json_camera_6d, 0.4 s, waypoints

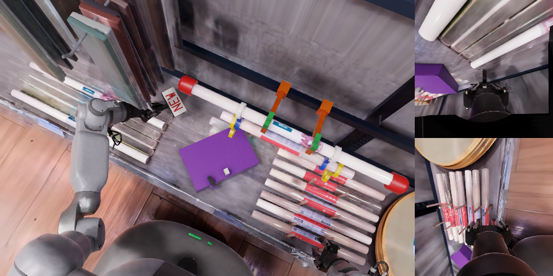R 361 354 1166, -5 -9 99, -37 93 7, 38. L -161 -115 1304, 67 -16 73, -48 -84 26, 12. Camera 1291, 0 -29 -96
{"right": {"position": [0.361, 0.354, 1.166], "rotation": [0.927, 0.367, 0.081, -0.373, 0.925, 0.070], "gripper": 0.038}, "left": {"position": [-0.161, -0.115, 1.304], "rotation": [-0.571, 0.521, 0.634, -0.479, -0.839, 0.258], "gripper": 0.012}}

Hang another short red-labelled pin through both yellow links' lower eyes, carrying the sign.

{"right": {"position": [0.356, 0.351, 1.205], "rotation": [0.926, 0.367, 0.087, -0.373, 0.925, 0.066], "gripper": 0.037}, "left": {"position": [-0.162, -0.115, 1.304], "rotation": [-0.572, 0.520, 0.634, -0.479, -0.840, 0.256], "gripper": 0.000}}
